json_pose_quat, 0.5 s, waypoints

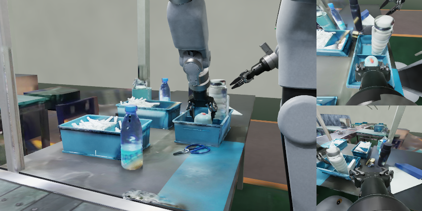R 299 -349 170, 79 19 -58, 25 -97 3, 102. L 345 -45 78, 5 -57 -82, -100 -8 0, 70. Camera 52 1022 352, 41 -89 -20, -91 -41 0
{"right": {"position": [0.299, -0.349, 0.170], "rotation": [0.046, -0.880, -0.121, -0.457], "gripper": 0.102}, "left": {"position": [0.345, -0.045, 0.078], "rotation": [0.204, 0.703, -0.645, 0.221], "gripper": 0.070}}

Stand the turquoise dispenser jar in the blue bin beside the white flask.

{"left": {"position": [0.346, -0.047, 0.065], "rotation": [0.203, 0.703, -0.645, 0.222], "gripper": 0.029}}
